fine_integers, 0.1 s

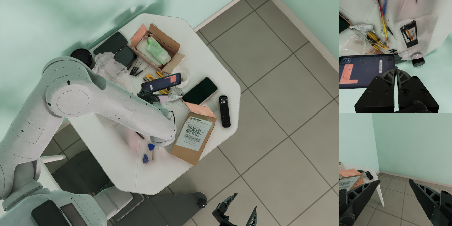R 458 -301 196, 93 25 -28, 26 -96 2, 82. L 415 239 196, 15 67 -72, -94 33 11, 1. Camera 333 -39 1216, 11 14 -98, 79 -61 0
45772,-30139,19550,-23833,-3354,-17850,8220,41533,23858,19560,-13967,20744,6849,85

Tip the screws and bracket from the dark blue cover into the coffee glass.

45772,-30139,19550,-23833,-3354,-17850,8220,39616,22151,17901,-16542,21074,4975,0
